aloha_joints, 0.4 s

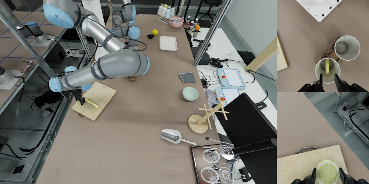R joints -66 -145 127 -50 65 273, -89 -608 63, -14 -20 -97, -81 58 0, 62. L joints -18 -175 -58 -81 -106 -212, 316 -263 179, -7 0 -100, 71 70 -5, 35. Camera 413 -1070 914, -3 57 -82, 100 6 1
[-0.316, -3.059, -1.008, -1.406, -1.859, -3.700, 0.40, -1.153, -2.532, 2.216, -0.878, 1.127, 4.773, 0.70]

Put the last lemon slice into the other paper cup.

[-0.316, -3.059, -1.008, -1.406, -1.859, -3.700, 0.40, -1.292, -2.662, 2.328, -0.925, 1.077, 4.918, 0.40]
